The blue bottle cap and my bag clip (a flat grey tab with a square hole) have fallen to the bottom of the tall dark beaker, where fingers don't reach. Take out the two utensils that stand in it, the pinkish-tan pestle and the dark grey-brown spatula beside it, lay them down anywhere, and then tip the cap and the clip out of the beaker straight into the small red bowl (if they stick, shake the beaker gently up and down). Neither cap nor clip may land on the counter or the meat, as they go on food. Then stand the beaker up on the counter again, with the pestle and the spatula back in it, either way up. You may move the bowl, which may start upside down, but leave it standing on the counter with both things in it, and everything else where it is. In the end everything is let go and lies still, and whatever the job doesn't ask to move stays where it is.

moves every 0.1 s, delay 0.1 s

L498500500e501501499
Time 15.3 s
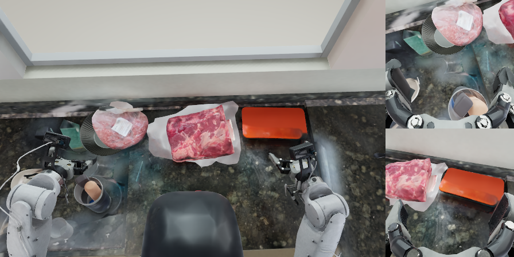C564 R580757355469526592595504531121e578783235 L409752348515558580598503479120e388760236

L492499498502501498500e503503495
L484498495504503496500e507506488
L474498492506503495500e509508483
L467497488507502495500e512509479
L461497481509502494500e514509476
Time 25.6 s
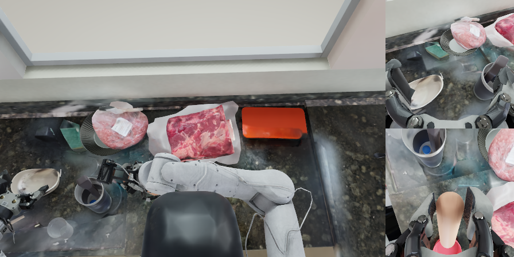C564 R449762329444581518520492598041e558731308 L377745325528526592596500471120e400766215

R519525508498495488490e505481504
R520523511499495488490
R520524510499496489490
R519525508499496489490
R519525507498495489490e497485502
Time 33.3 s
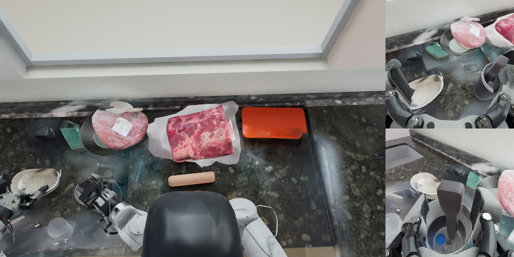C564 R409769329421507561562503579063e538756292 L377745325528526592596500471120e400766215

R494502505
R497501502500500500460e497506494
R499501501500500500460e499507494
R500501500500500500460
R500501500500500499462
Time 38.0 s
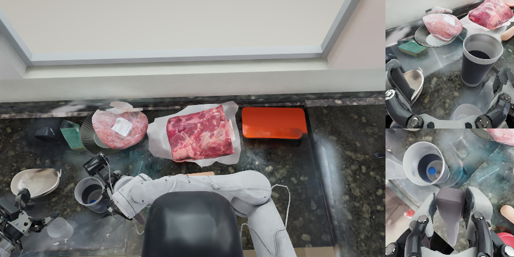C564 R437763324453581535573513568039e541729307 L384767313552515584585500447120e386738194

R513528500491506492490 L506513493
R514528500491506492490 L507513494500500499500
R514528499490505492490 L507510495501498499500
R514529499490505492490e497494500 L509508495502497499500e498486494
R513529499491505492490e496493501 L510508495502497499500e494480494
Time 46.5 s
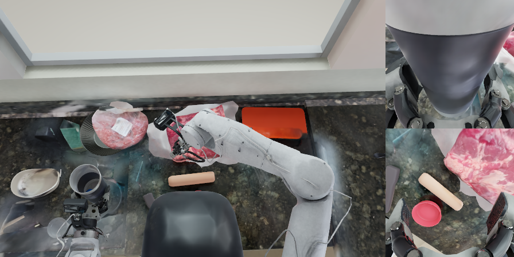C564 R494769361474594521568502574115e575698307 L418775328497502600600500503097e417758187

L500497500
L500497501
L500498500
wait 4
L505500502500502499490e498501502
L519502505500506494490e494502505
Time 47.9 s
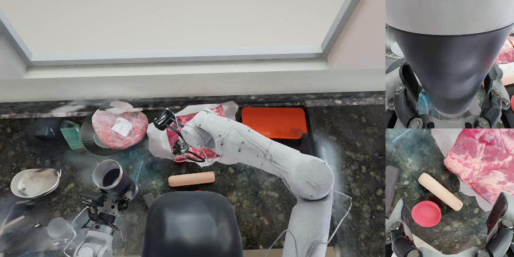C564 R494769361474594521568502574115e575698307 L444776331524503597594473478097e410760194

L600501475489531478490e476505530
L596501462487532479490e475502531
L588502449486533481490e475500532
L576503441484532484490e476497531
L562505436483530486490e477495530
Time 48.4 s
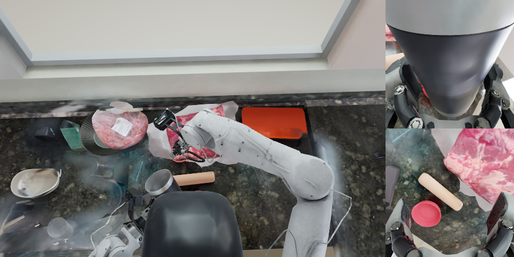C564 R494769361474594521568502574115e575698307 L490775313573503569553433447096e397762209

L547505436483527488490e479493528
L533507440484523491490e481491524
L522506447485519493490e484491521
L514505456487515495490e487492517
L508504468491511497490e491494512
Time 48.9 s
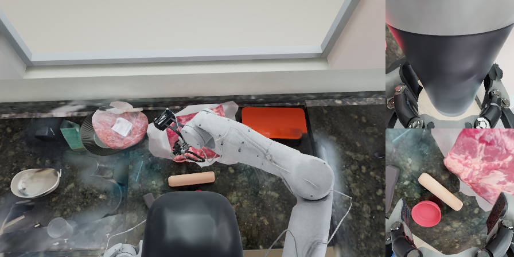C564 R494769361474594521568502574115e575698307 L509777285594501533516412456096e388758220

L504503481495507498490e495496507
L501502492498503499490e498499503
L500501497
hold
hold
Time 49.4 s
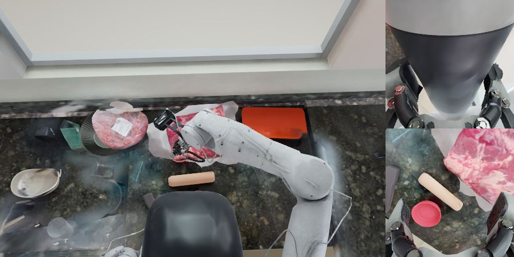C564 R494769361474594521568502574115e575698307 L510777279597500526511409461096e386757224

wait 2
L505499501495501499490
L510497503492500499490
L516494507487500498490
L520492508483501496490
L516496510483500495490
L510504511482500496490
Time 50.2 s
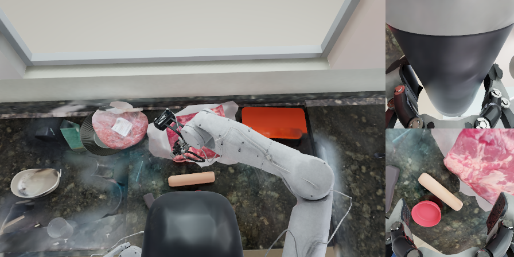C564 R494769361474594521568502574115e575698307 L516775282597501525506402482096e390761225

L504511510481500497490
L500513511482500496490
L498512511482500496490
L498510510482500497490
L498505510482500496490
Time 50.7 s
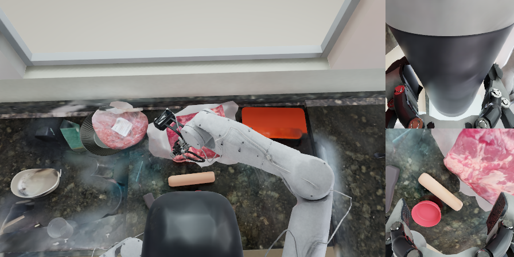C564 R494769361474594521568502574115e575698307 L517780287597502524498402517096e394765227

L498503510482500496490
L498499512482500497490
L497495513483500497490
L498495509490500497490
L499495507493500498490
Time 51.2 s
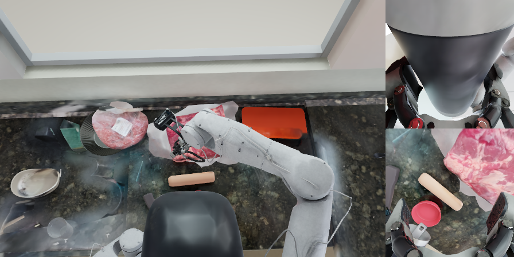C564 R494769361474594521568502574115e575698307 L516780293597503524491412547096e395766228

L499496507491500498490
L499495508492500498490
L499496507494500498490
L499497506495500499490
L499497505495500499490
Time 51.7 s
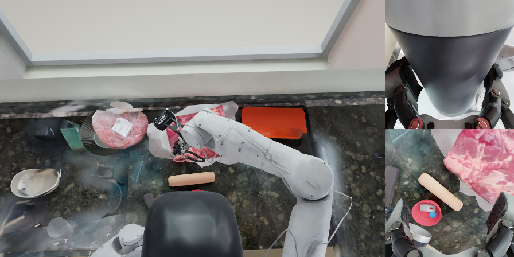C564 R494769361474594521568502574115e575698307 L515779296597503523488420559096e396767229

L499496506495500499490
L499496506495500499490
L500497504497500499490
L500498502
hold
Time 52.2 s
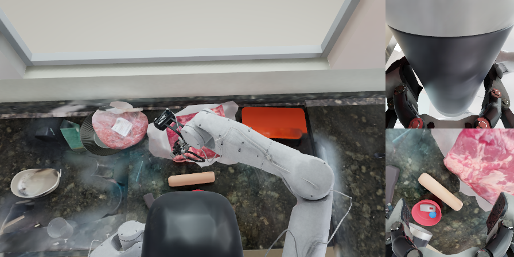C564 R494769361474594521568502574115e575698307 L514778298597503523487425565096e397767229

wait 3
L498499501504499501490
L495498502507498502490
L490496504513497504490
L487496505517496505490
L486496506518495506490
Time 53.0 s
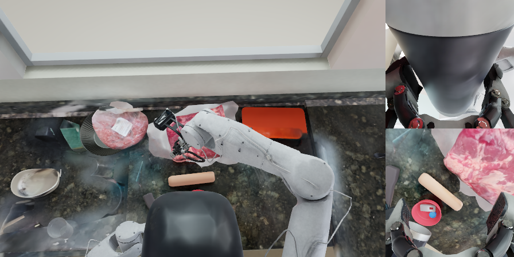C564 R494769361474594521568502574115e575698307 L511776300596504528489414550096e394765229

L486496505518495506490
L486495505518495505490
L486496505518495505490
L485496505517495506490
L484496505517494506490
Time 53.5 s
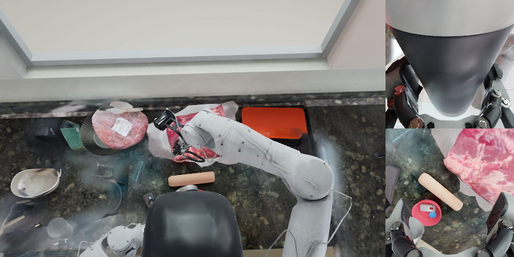C564 R494769361474594521568502574115e575698307 L505774302593503537495403522096e389761227

L482497506517494507490
L481499506515493508490
L479499507515492509490
L479499506515492509490
L478499507514491509490
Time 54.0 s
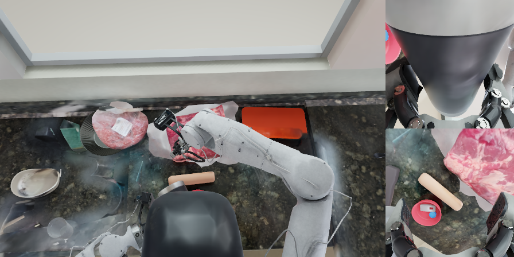C564 R494769361474594521568502574115e575698307 L495774305587505549509401493096e384754223

L477499507513490509490
L477500507514490509490
L477500506514490509490
L477500506513490510490
L477500506513491510490
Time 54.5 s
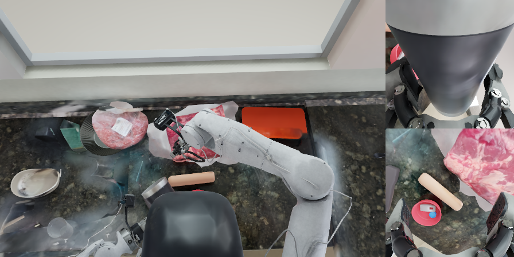C564 R494769361474594521568502574115e575698307 L484774309576505565530409471096e380748219

L476501507513491510490
L475502508512490510490
L474503508511489511490
L473502507510489512490
L472502507508489512490
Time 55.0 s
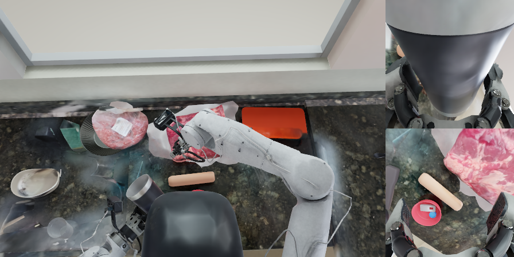C564 R494769361474594521568502574115e575698307 L471775313562502579553425460096e378743215

L472501507508488512490
L472502507508488513490
L472502507507488513490
L471501508507488513490
L472501507507488513490
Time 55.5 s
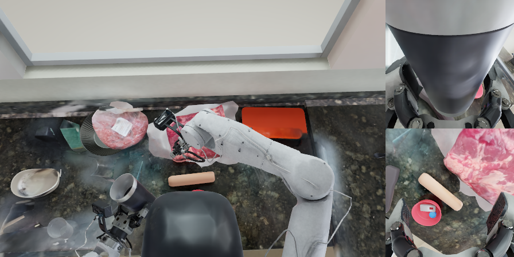C564 R494769361474594521568502574115e575698307 L457777317542504591577446466096e377739212

R499501499500498500460 L472502507507488513490
R499503498500497499460 L471502508507488513490
R499505497499497498470 L471503508506488512490
R498506496499497498489 L471504507504489511490
R498508496499496498500 L471505506503489511490
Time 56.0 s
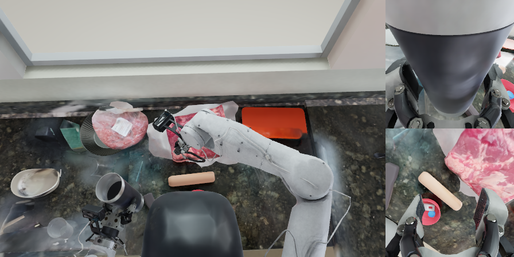C564 R494769360474595520565502576075e574698307 L443779321521501598593469480096e378740209

R498509496499495497500 L471505507503489511490
R498510495499495497500 L471506507501489509490
R497511494499494497500 L471506507500490509490
R497512493499494496500 L472506506500490509490
R497512493499494496500 L471506506501490509490
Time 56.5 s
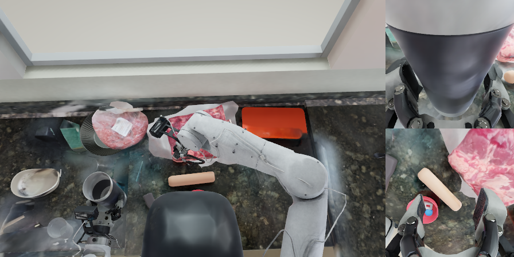C564 R493773358477596516557500582073e572699308 L428783324501503600599486499096e380742208

R497511493499493496500 L473507507501490508490
R497511494498493496500 L474508507500490508490
R497511494498494497500 L482513505500493506490
R497511494499494497500 L488518503501496504490
R497512494499494496500 L493524501501498503490
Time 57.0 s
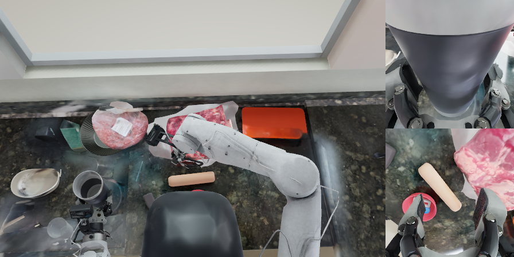C564 R491778355481597512547499588073e567700309 L416790327486502599599498514096e383747208

R497512493499494496500 L498527501
R497511493499494496500 L500523500
R497511493499493496500 L500518501
R497511494499493497500 L500510501
R498512494498494497500 L500505500
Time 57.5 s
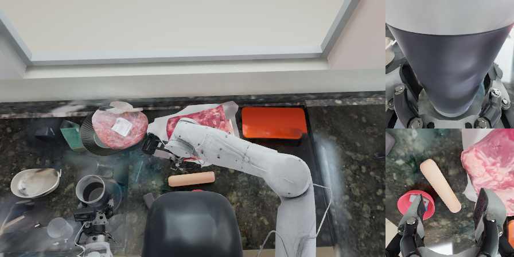C564 R489783352485599509536497593073e563701310 L415801327484502599599500516096e388753209

R498512494498494496500 L501501500501500500525
R497511494499494496500 L501500500500500500525
R497511494499493496500 L501500500500500500522
R497511493499493496500 L500500500500500501506
R497512493499494496500 L501493490
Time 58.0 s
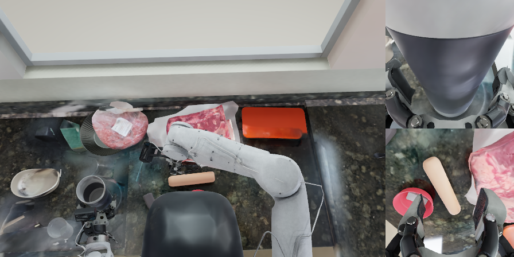C564 R488788349491599505524497597073e558703310 L415802328484502599599499516120e388752208

R497511493499494497500 L503487480
R498510495499495497500e489498499 L504482473
R498508496499495497500e489496499 L504481470
R498506497500496497500 L504480469
R499504498 L503487479e499483483
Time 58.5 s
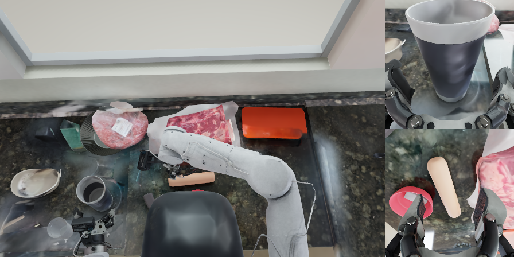C564 R487792347495600503515498599073e554704310 L416794317484501599599500516120e385745203

R498505497499497498500 L497484482499503500500e493474486
R498508496499495498500 L491477480499506500500
R498508496499495498500 L493480482499505501500
R499508496499496498500 L486483492498508501500
R498508495499496497500 L477480499498512500500
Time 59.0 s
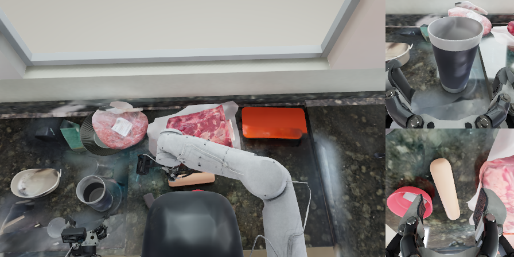C564 R486795346498600502508498600073e550705310 L413784308492503600600499508120e380727198

R498508495499496497500e490499499 L477479502499513502500
R498507496500496498500e490498498 L477482501498513502500
R499506497500495498500 L472481501497513502500e510470479
R499506496499495497500 L471482501497512503500e516483472
R498506497499496498500 L468479502499511503500
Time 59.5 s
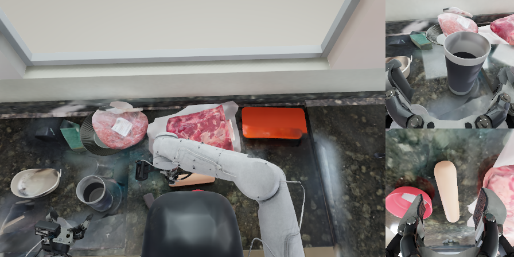C564 R485798344502600501501499600073e547705309 L403775308515506599599499485120e376710197

R498507497500497498500 L468478503499512502500
R499506497500497498500 L470481503498511502500e508502489
R499505496499497498500 L472482503498510503500e506508491
R499504498 L475481504500509502500
R499503499 L478484504500507502500
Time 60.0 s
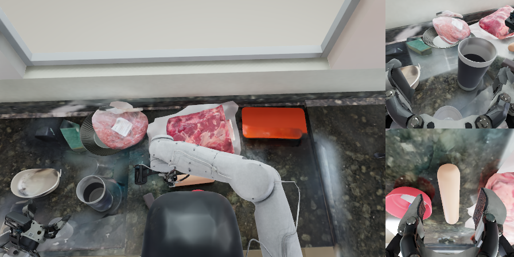C564 R484800342505600500495500600073e544706309 L389765309536510593593499464120e380708191

R500503498500499499500 L483489503499506501500e500513500
R500503498 L486492502499506501500e502519498
R500502499 L490493503
R500502499500499499500 L492494502501501501500
R500502499 L494496500500502500500e502513499
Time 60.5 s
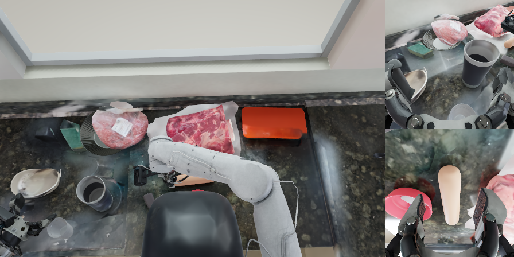C564 R484801342505600500494500600073e543707309 L383760309544511589590500456120e380713192

R500503498500498499500 L493496501500503500500e502515499
R500502499 L493495502
R499502499 L494496502500502501500
R499502499 L495497501
R500502499499499500500 L495496501500502501500
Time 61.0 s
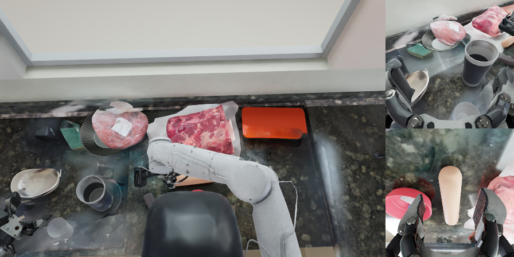C564 R484801342506600500493500600073e543707308 L380758310548512587588500452120e380716192

L497497500
L498499501
hold
hold
hold
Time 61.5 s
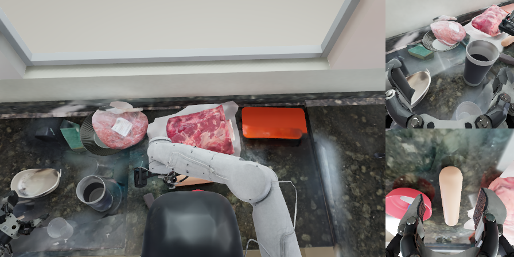C564 R484802341506600500492501600073e542708308 L379757310549512586587500451120e380716193

hold
R499506500
R499511500
R500519499500499499500
R501525500
R501524499
R501519500
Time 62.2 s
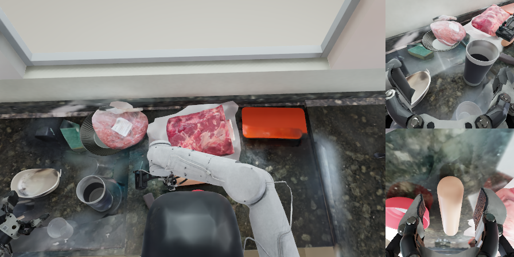C564 R484810342507600500491501600073e540712308 L379757310549512586587500451120e379716193

R500512500
R500508500
R500504500500500499460e501509500
R500501500500500499460e503508500
R499500499500501501460
